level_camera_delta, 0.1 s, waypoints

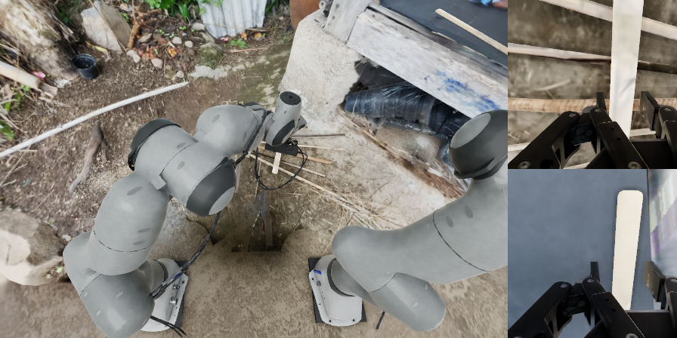R 744 356 538, 13 98 17, -83 20 -53, 47. L 129 874 526, 1 100 3, -97 0 23, 39. Camera 903, 1 90 44, 100 -2 0

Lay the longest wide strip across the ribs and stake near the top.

R501500500500500499499 L501473501500501500501
